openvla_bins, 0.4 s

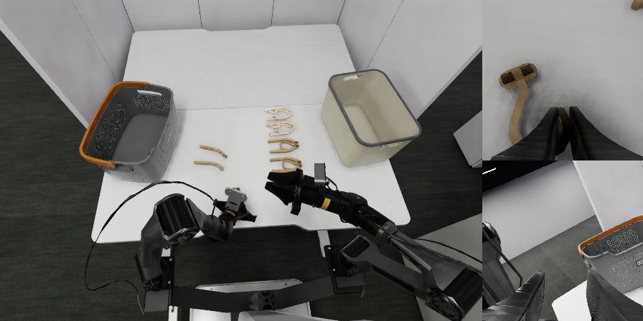R 80 55 700, -95 -30 6, 22 -55 81, 34. L -3 162 1019, 28 -22 93, 92 35 -19, 10. Camera 993, 0 -48 -88

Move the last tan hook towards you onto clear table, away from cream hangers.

128 132 124 125 122 126 85 128 130 131 128 128 128 0
